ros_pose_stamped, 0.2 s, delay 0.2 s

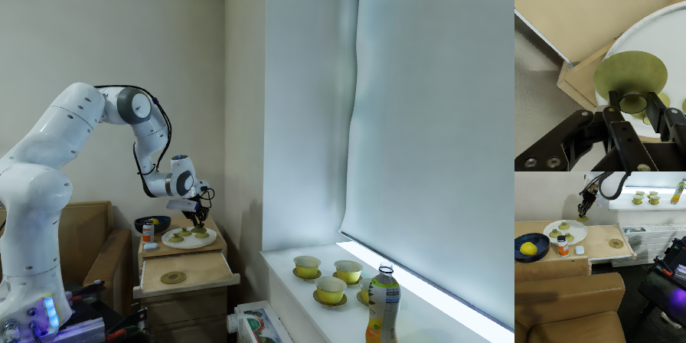R 680 204 144, 36 12 -93, -29 96 1, 28. Camera -204 -847 558, 77 62 -13, 62 -78 -1
pose: {position: {x: 0.6803, y: 0.2043, z: 0.1440}, orientation: {x: -0.141, y: 0.971, z: 0.035, w: 0.189}}
gripper: {position: 0.0283}

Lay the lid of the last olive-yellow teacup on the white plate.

pose: {position: {x: 0.6876, y: 0.2558, z: 0.0899}, orientation: {x: -0.174, y: 0.965, z: 0.031, w: 0.196}}
gripper: {position: 0.0000}
